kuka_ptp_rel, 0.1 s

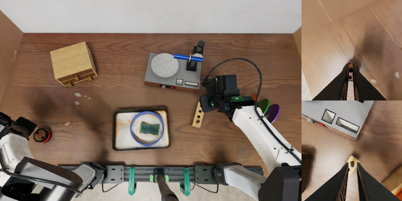R joints 6 81 47 -33 -4 -8, 312 -206 93, 40 10 -91, 26 -97 0, 19. L joints 59 82 48 -22 0 0, 176 561 116, 29 50 -82, 87 -50 0, 9. Camera 64 35 786, 34 0 -94, 0 -100 0

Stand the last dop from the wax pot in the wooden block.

R: PTP_REL {A1 2.08, A2 -0.16, A3 1.08, A4 -0.27, A5 -0.12, A6 2.88}
R: GRIP(21.6)
L: PTP_REL {A1 -1.77, A2 0.08, A3 3.96, A4 -6.88, A5 0.43, A6 -2.23}
L: GRIP(0.0)
